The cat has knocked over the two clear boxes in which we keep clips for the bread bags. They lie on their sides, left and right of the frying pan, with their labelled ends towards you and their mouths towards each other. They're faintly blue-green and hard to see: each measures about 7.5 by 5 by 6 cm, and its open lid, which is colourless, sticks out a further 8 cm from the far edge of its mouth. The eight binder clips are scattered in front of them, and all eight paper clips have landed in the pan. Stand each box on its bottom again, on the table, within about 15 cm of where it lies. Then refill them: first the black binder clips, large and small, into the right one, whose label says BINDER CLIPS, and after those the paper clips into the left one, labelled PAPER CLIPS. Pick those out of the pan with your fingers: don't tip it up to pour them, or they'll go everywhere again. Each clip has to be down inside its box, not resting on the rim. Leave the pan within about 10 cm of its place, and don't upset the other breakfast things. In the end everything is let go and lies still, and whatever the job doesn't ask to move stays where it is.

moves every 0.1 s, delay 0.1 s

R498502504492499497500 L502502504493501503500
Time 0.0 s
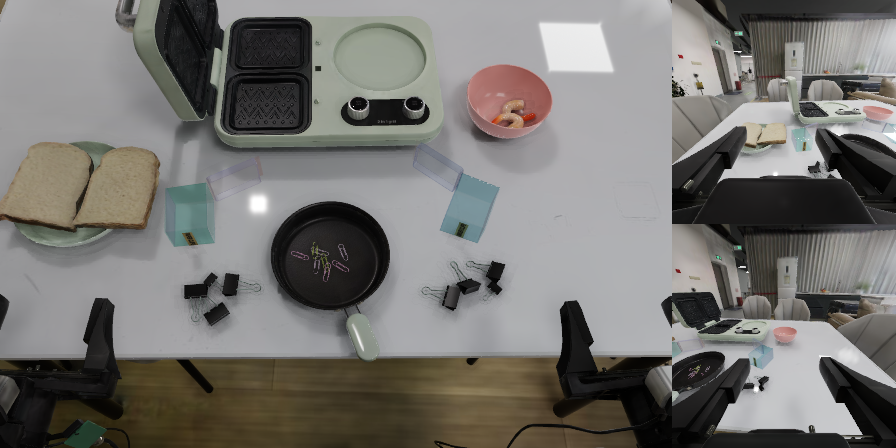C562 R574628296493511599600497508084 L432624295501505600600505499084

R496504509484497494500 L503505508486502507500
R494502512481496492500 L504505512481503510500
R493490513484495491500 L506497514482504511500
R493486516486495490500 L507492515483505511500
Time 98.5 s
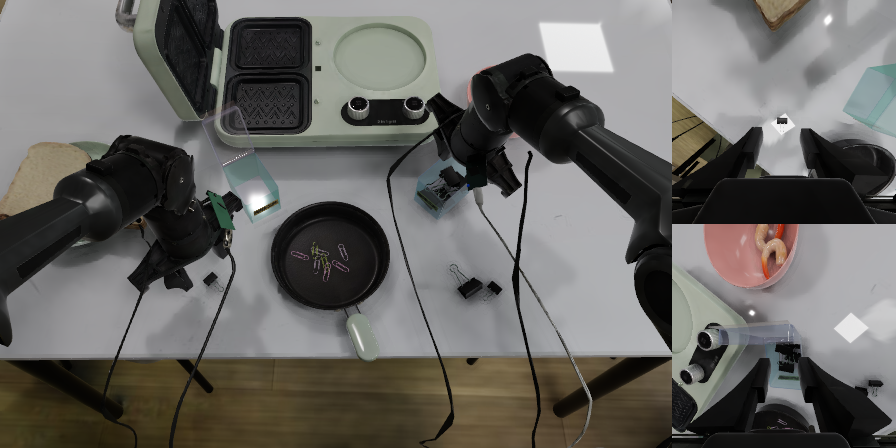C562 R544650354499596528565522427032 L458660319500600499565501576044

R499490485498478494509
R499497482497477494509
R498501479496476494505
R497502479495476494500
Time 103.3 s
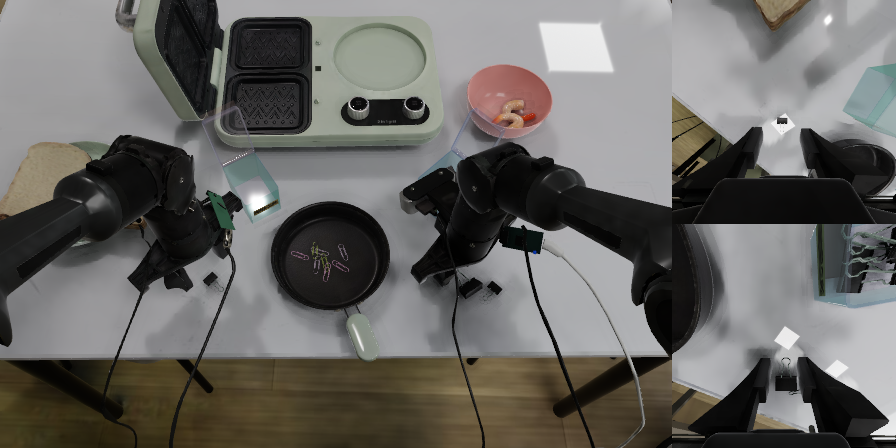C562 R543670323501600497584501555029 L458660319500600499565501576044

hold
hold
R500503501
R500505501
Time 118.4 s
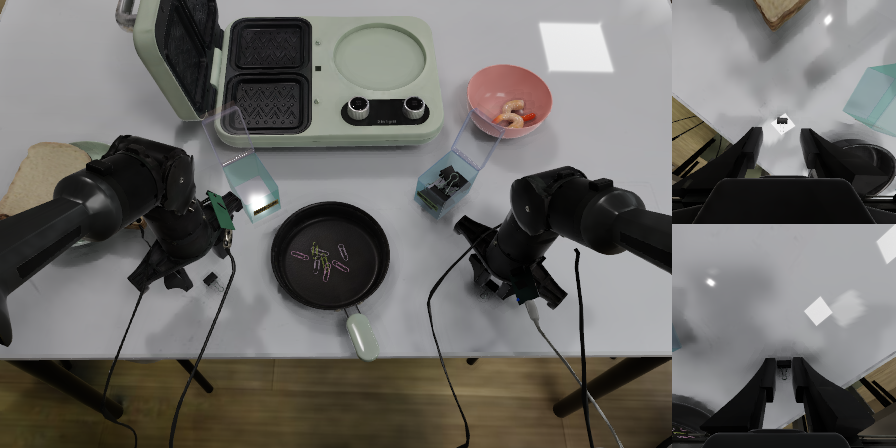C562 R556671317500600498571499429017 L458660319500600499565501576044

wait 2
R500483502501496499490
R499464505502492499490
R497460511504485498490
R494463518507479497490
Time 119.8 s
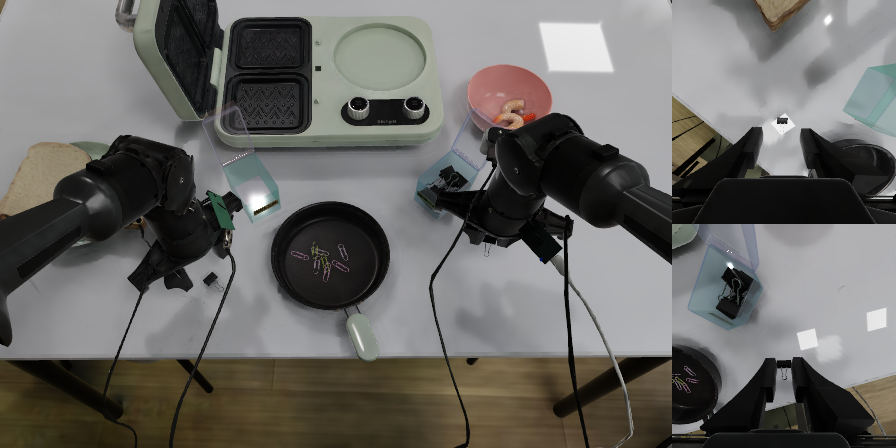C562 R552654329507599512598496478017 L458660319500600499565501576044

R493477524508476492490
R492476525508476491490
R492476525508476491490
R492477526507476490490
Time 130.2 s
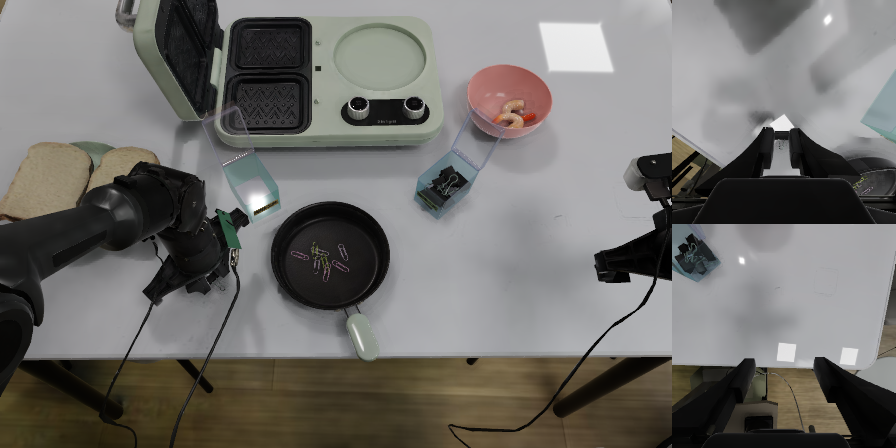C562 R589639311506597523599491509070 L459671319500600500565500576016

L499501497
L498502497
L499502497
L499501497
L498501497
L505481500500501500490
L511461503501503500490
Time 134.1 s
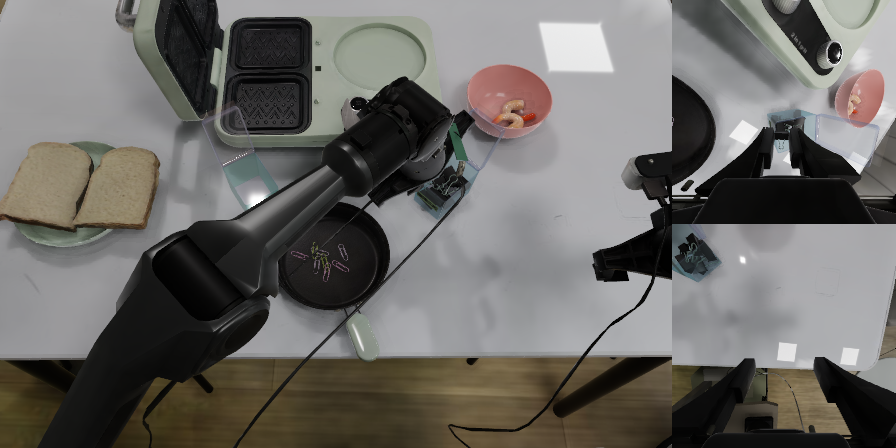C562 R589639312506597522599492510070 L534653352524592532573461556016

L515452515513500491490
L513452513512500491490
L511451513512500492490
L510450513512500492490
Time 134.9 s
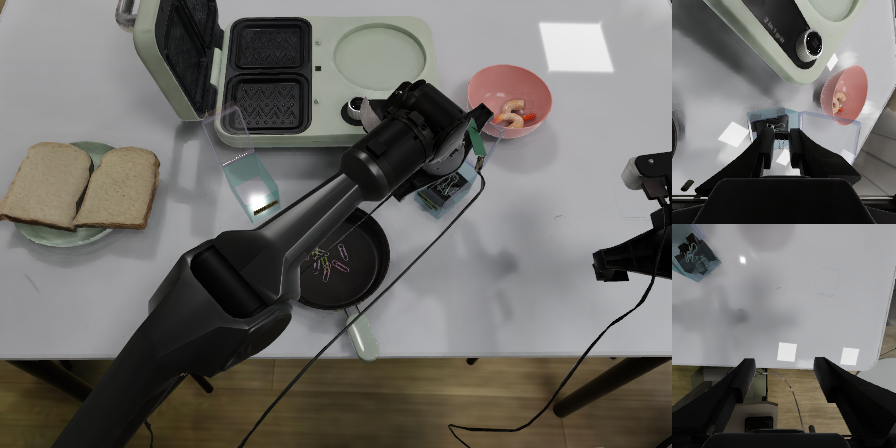C562 R589639312506597522599492510070 L540653355528589537571455555016

L503450509511500493490
L502449509511500493490
L502449510511500493490
L503446511511500492490
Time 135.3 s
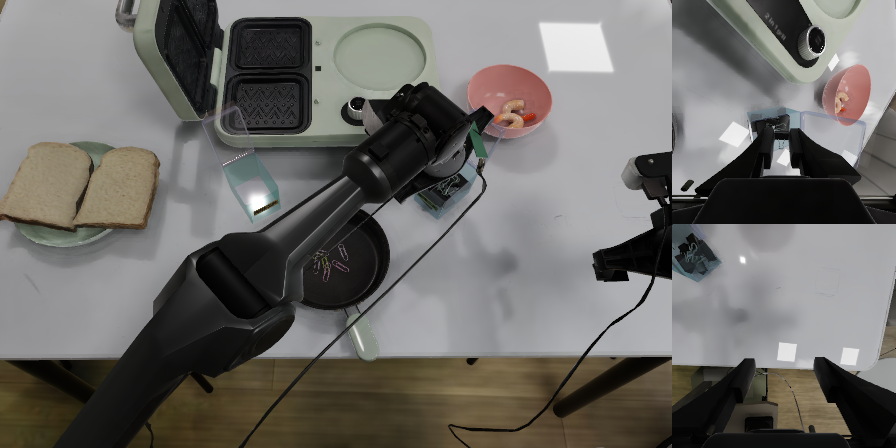C562 R589639312506597522599492510070 L540653355527589537571456555016

L504451510510500492490
L503464507508500494490
L501481504504500497490
L500495502
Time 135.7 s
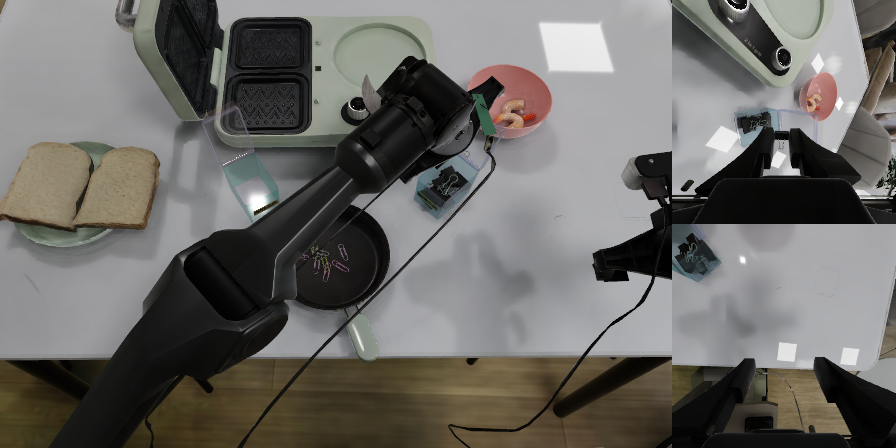C562 R589639312506597522599492510070 L541640357533583545568446550016

L499503501
L499506500
L499506499
L499505499
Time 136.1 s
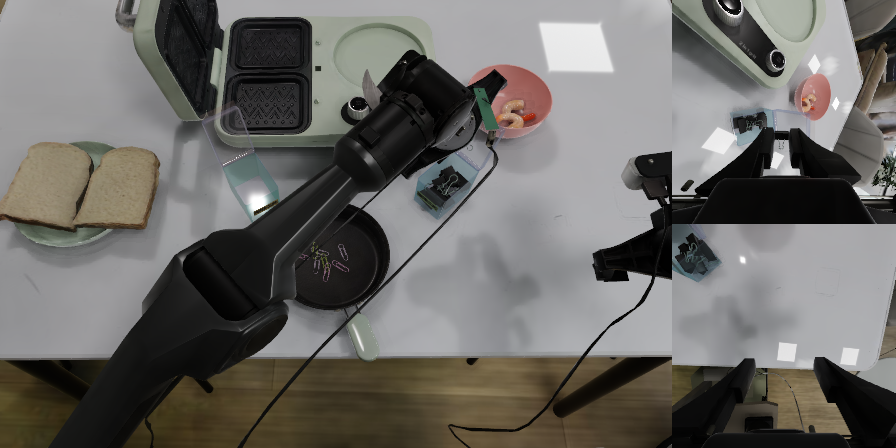C562 R589639312506597522599492510070 L542640357533583545567446550016

L499502499
hold
hold
hold
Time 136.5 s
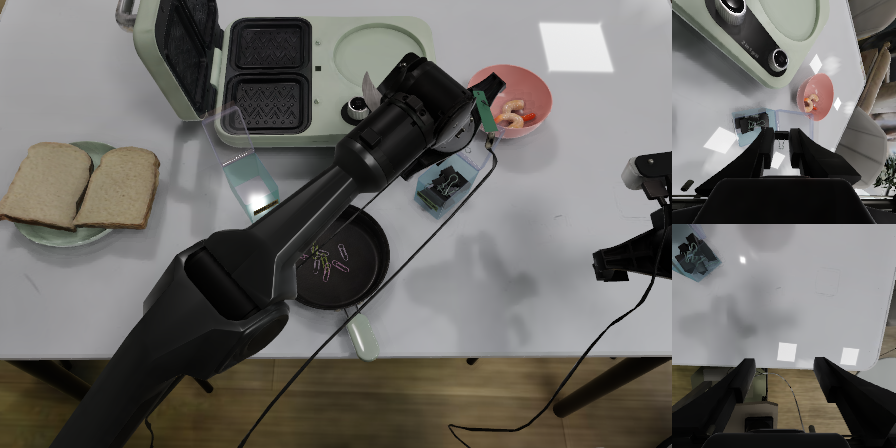C562 R589639312506597522599492510070 L541640357533583544568447551016

L501514498498500502490
L502526497497500503490
L502525497497500503490
L502527497497500503490
L504525497498500502490
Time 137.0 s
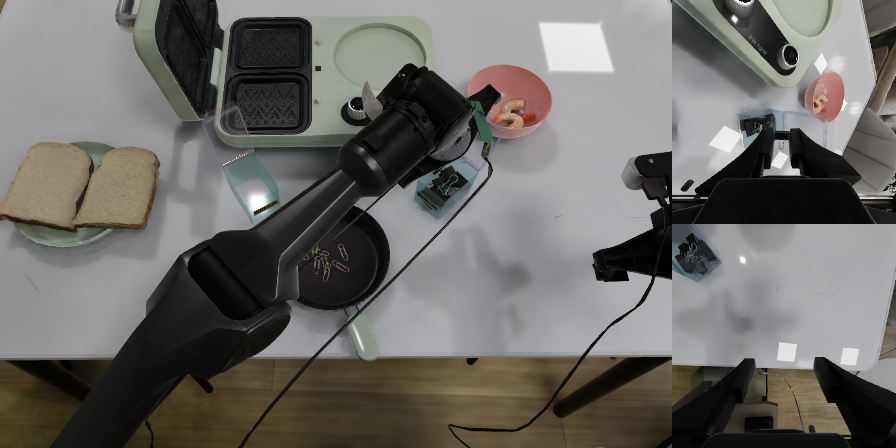C562 R589639312506597522599492510070 L541647356529586542569451553016

L504523497498500502490
L504519497
L503516498
L503513499
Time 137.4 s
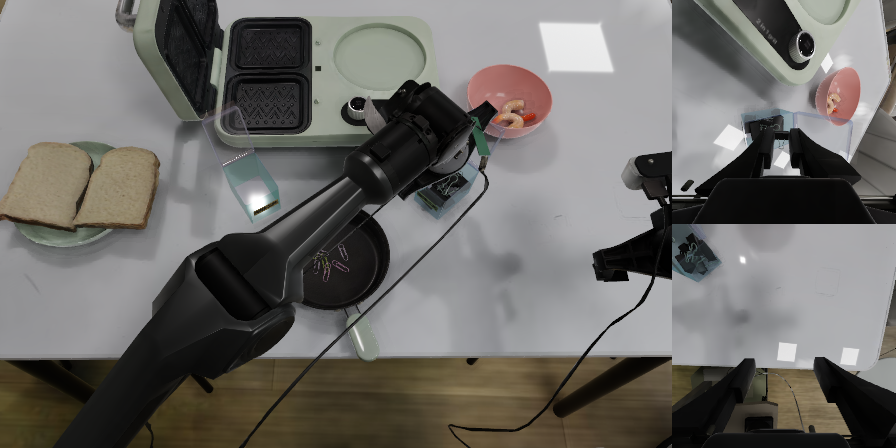C562 R589639312506597522599492510070 L541653356528588539570454554016

L502511500
L502509500
L502507500
L502505500
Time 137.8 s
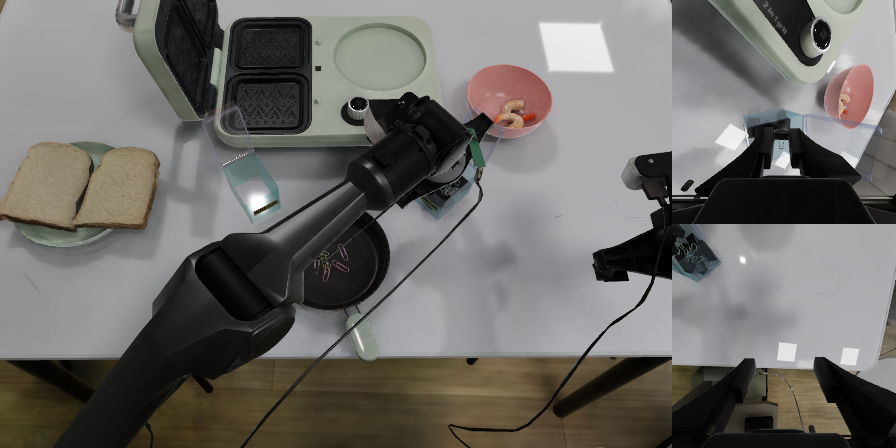C562 R589639312506597522599492510070 L541658355527588539570454554016

L502502500
L502499500
L502497499
L501497499501501500514
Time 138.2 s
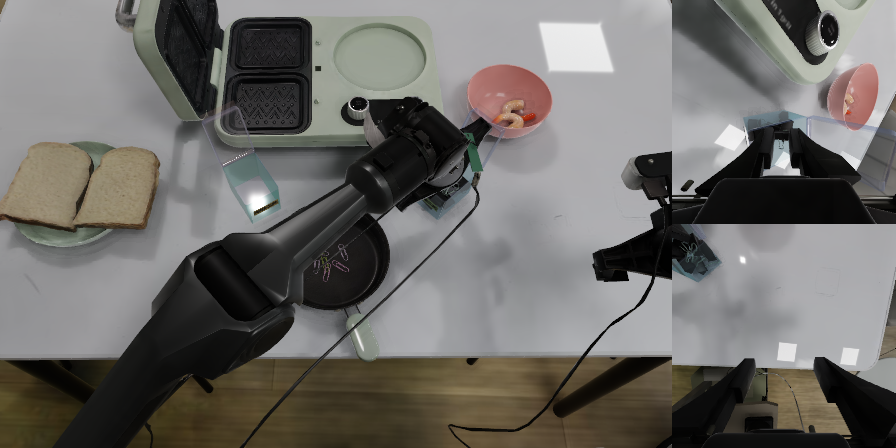C562 R589639312506597522599492510070 L541660356527588539570454554016

L501497499
L501497499501501501496
L500501499500500501492
hold
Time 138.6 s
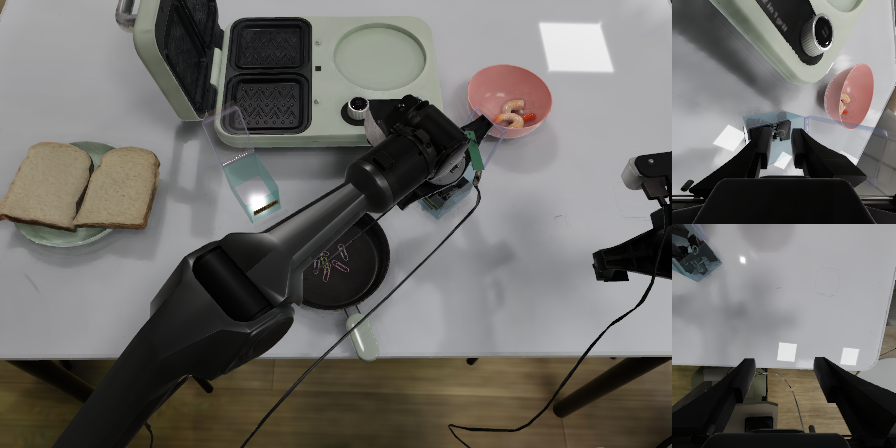C562 R589639312506597522599492510070 L542659356528587540570453554018

hold
hold
hold
hold
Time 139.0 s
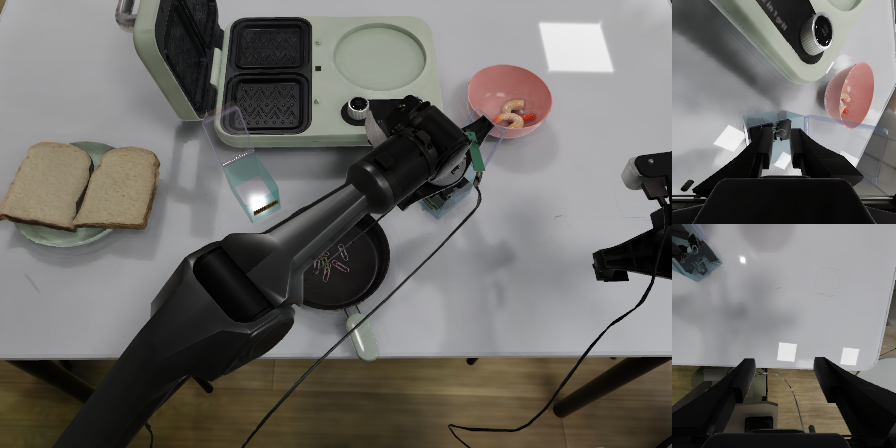C562 R589639312506597522599492510070 L542659355528588540571454554018

hold
hold
hold
hold
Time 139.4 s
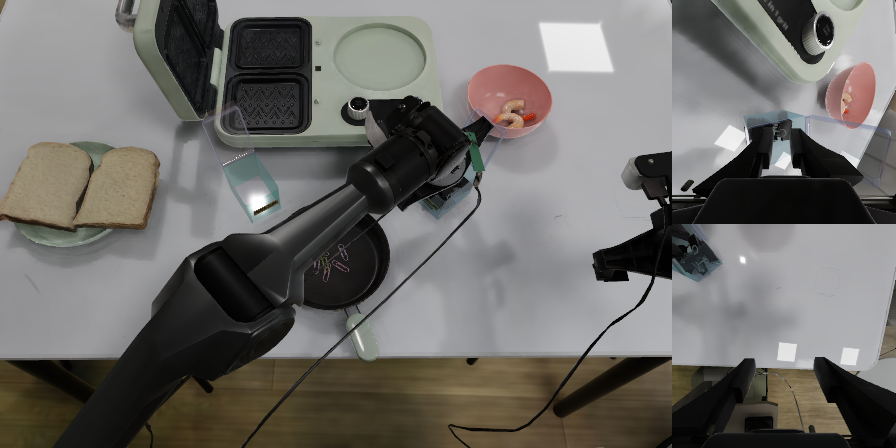C562 R589639312506597522599492510070 L541659355527588540571454554018

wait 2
L500480500502503500500
L500461500504506501500
L498463499505511503500
L496475497505514506500
L491491495504517510500
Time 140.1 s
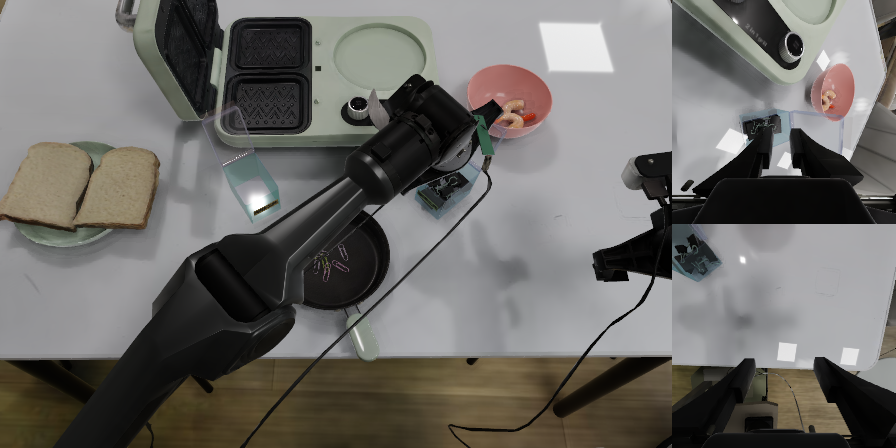C562 R589639312506597522599492510070 L541649355528587541577454545018

L487496493503520512500
L484497492502521513500
L483500491502521513500
L481503491501521513500
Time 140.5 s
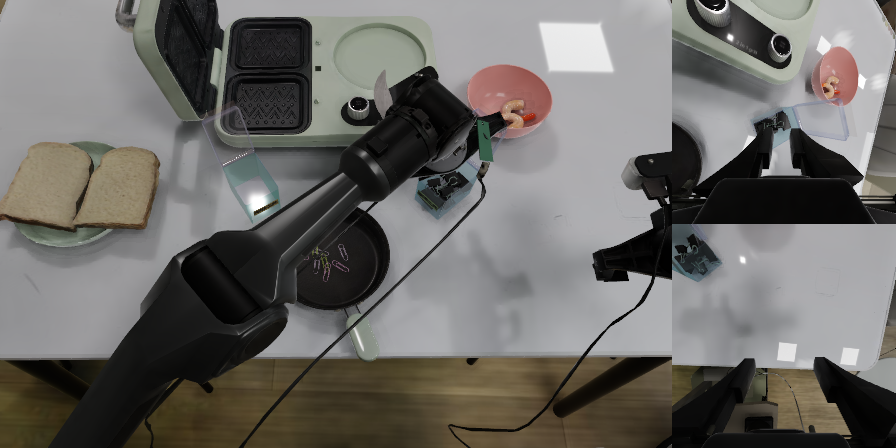C562 R589639312506597522599492510070 L538648353525589538591465524018

L480505491500521513500
L482504493500519511500
L483504493500518510500
L482505492499518510500
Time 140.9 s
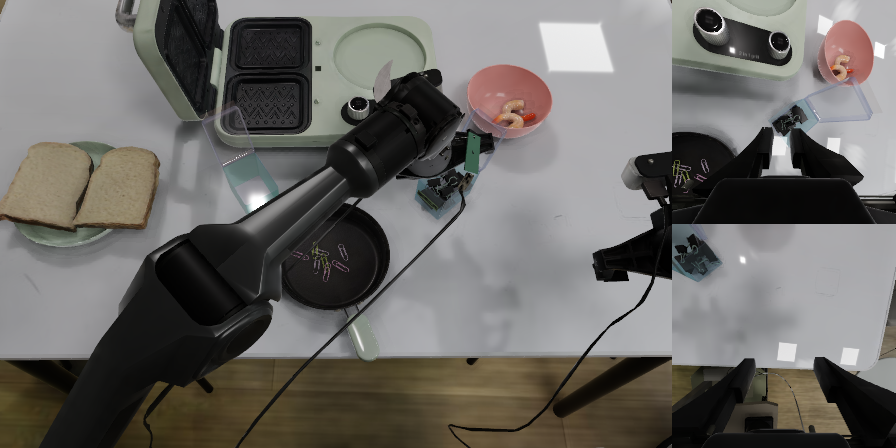C562 R589639312506597522599492510070 L532649350520592534598478502018

L482506491499519510500
L481507491499520510500
L480507490498520510500
L481508490498520509500
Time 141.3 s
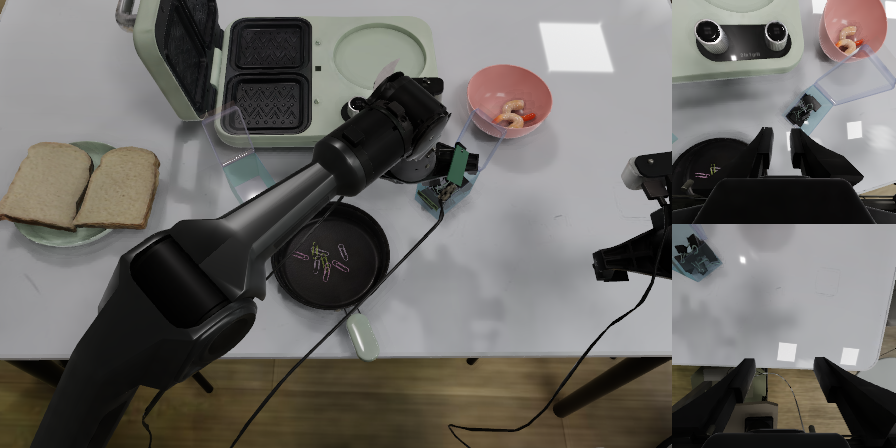C562 R589639312506597522599492510070 L526650347516594529597490479018

L481508490498520509500
L481509490498520509500
L482509490497520508500
L482509490497520508500
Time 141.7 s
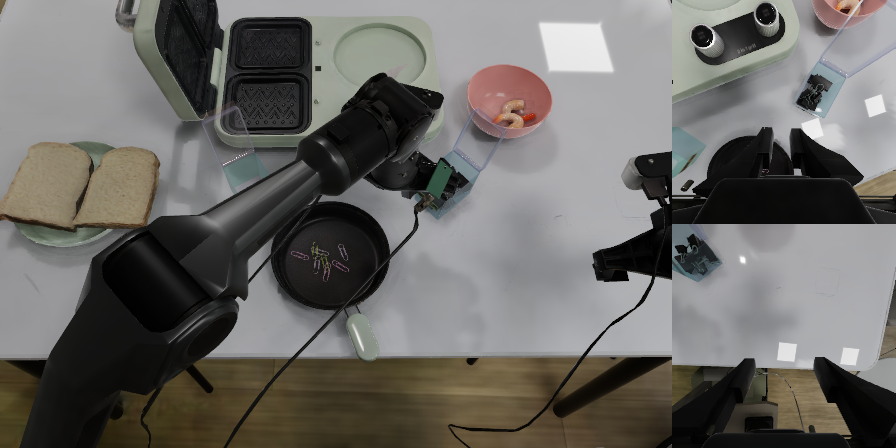C562 R589639312506597522599492510070 L520651344512596525590500457018

L481510490497521508500
L480511489496521508500
L481511489496521507500
L481511488496520507500
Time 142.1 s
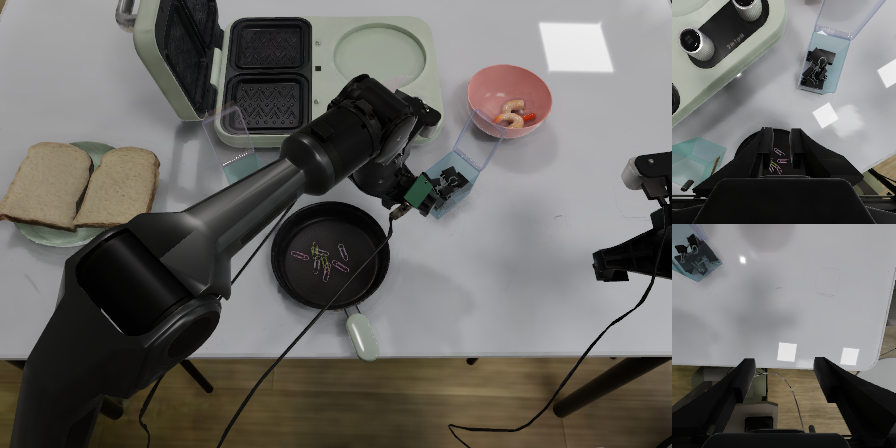C562 R589639312506597522599492510070 L514652342509597521577507436018

L481512488495520507500
L481512488495520507500
L480513487495521506500
L479514486494521506500
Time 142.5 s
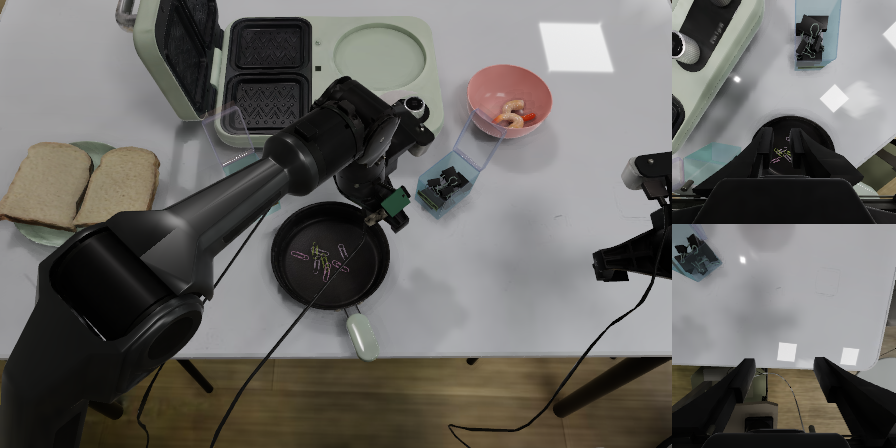C562 R589639312506597522599492510070 L508653339506598517558511419018

L480514486494521506500
L480514486493521506500
L480514486493521505500
L480515485492520505500
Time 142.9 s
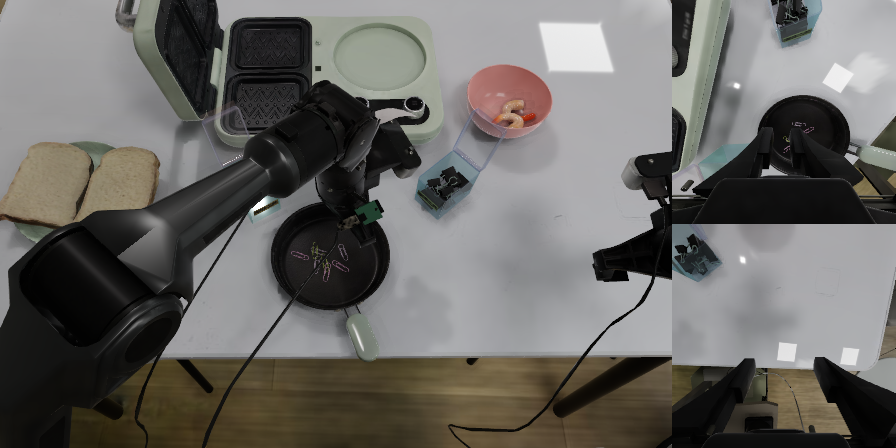C562 R589639312506597522599492510070 L502654337504599513535511407018

L479515484492520505500
L479516484492520505500
L479516483491521505500
L481516483491519504500
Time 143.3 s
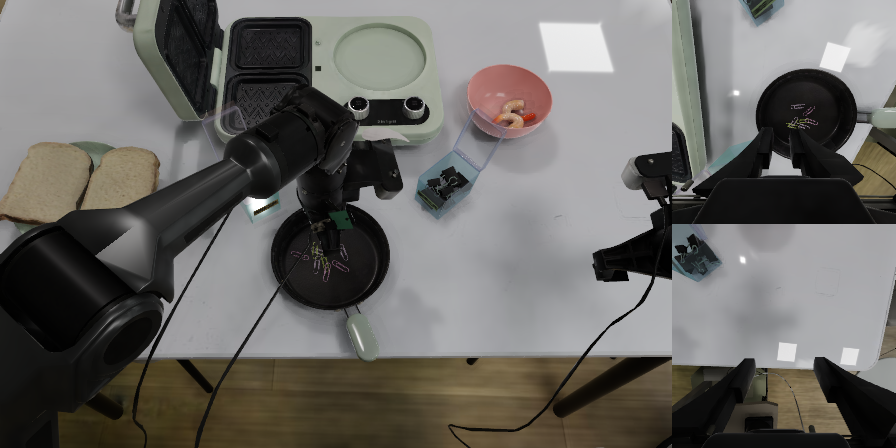C562 R589639312506597522599492510070 L496655334501600509510509401018

L483516484491517503500
L485515484491513503500
L489514487492508502500
L490514487492506501500
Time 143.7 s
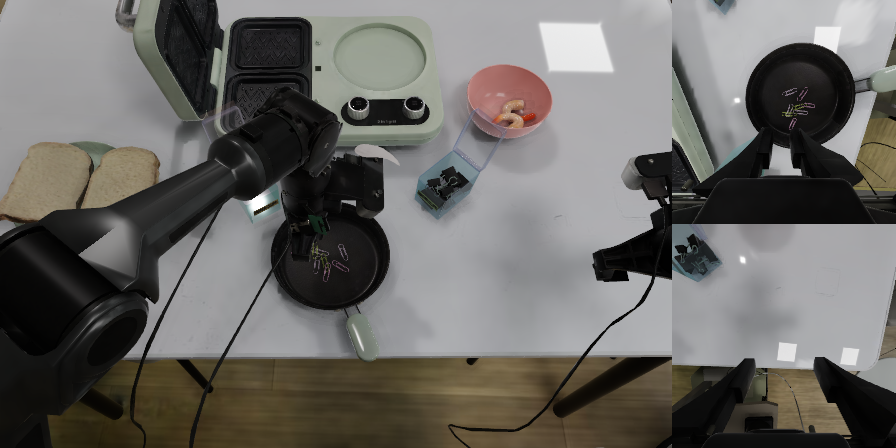C562 R589639312506597522599492510070 L492656333500600506492506401018

L490514486492506501500
L489515485492506502500
L489515485492507502500
L490515486492506502500
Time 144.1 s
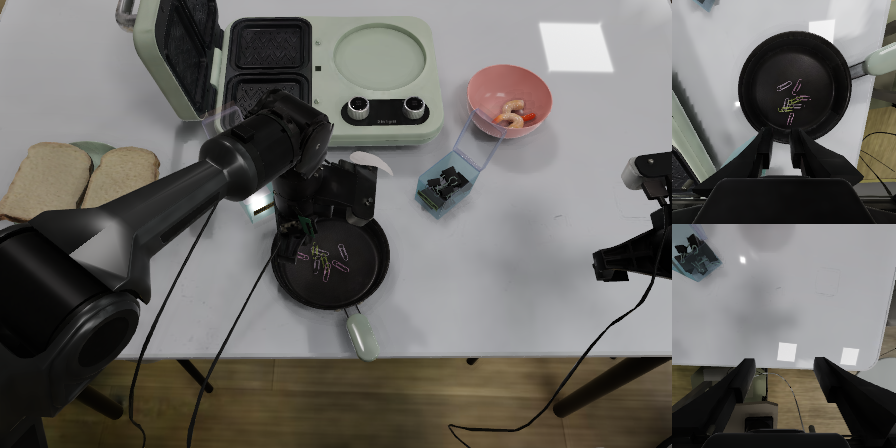C562 R589639312506597522599492510070 L490656331499600505483505402018

L492514487492504501500
L494513488492501501500
L496513488493499501500
L496513488493498501500
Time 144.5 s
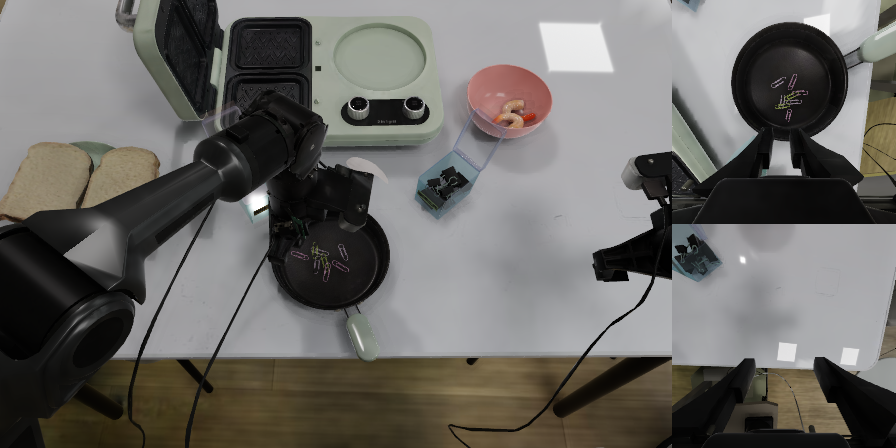C562 R589639312506597522599492510070 L489656331499600504478504403018

L496513488493498501500
L497513488493498501500
L497511490494498501500
L497509493495499501500
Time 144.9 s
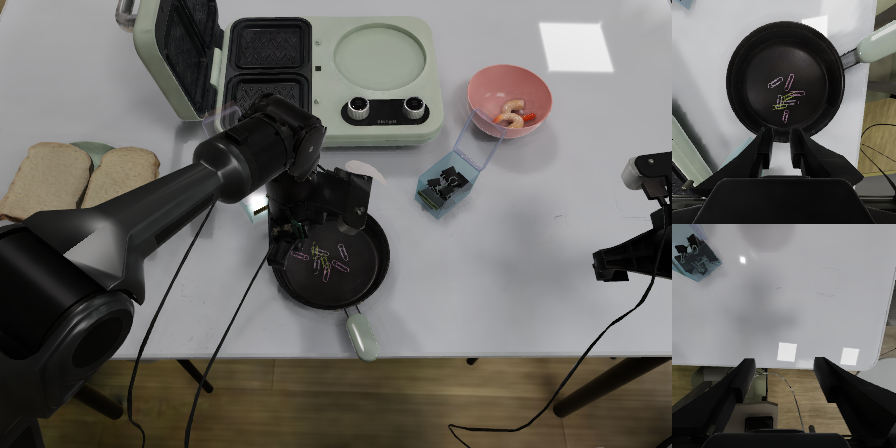C562 R589639312506597522599492510070 L489658329500600502479502402018

L498507496496499501500
L498505497
L499502498
hold
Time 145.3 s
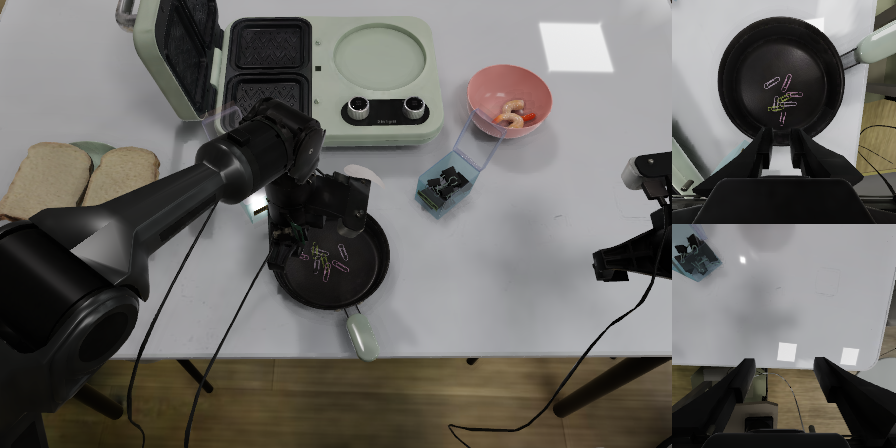C562 R589639312506597522599492510070 L488660329499600499480499402018

hold
hold
hold
hold
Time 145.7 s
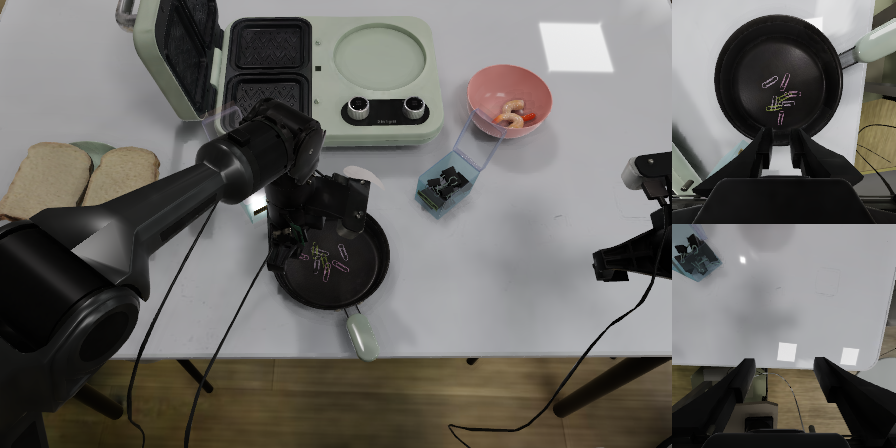C562 R589639312506597522599492510070 L488660328499600498480498402018

hold
L500511501501499500494
L500520501501499500494
L501523502
L501523503
L501520502
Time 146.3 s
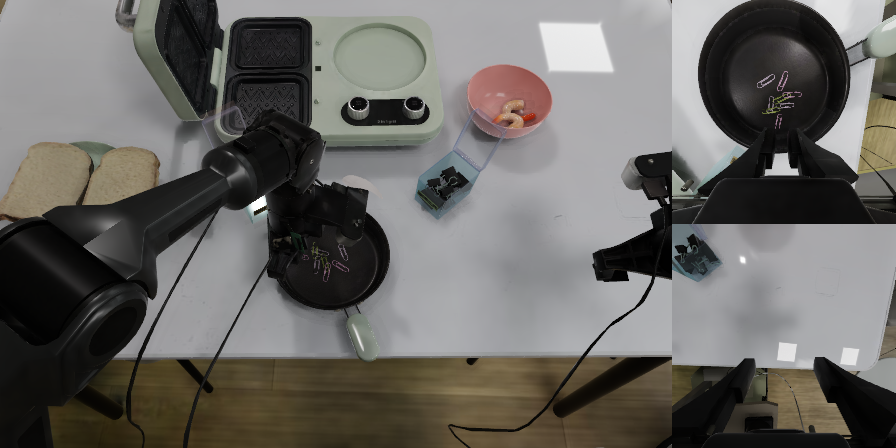C562 R589639312506597522599492510070 L487666328498600497480497402013

L501517502
L501514502
L501510502
L501505501
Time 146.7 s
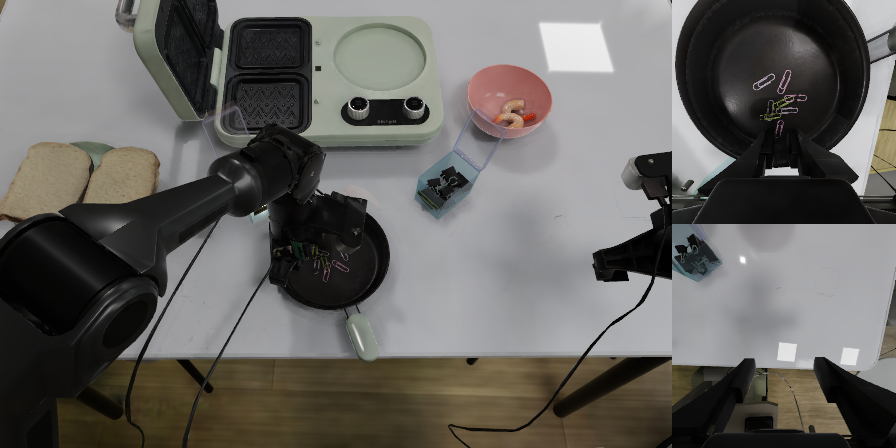C562 R589639312506597522599492510070 L488670328498600497480497402013

L501503500
L501503500
L501503500
L500503501
